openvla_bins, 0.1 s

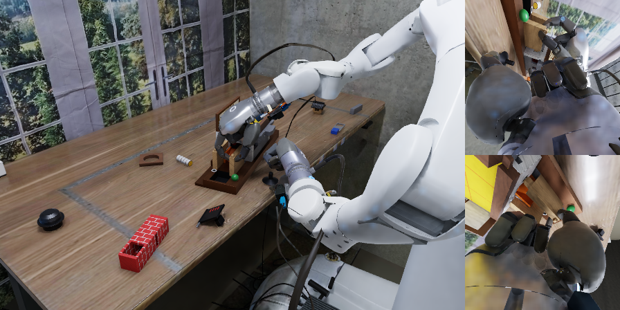R 0 11 978, -3 87 48, 92 21 -34, 12, tips -64 -149 226, -63 -170 226, -38 -144 129, -10 -143 128, 2 -156 117. L 99 44 958, -62 23 75, 4 -94 33, 71, tips -75 123 224, -74 208 224, -30 148 125, -9 148 127, 6 160 114. Camera 550, 0 -88 -48

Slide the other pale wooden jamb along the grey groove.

128 128 129 128 128 129 0 128 128 128 128 128 128 128 128 128 128 128 128 128 128 128 128 128 128 128 128 128 199 128 128 128 128 128 128 128 128 128 128 128 128 128 128 128
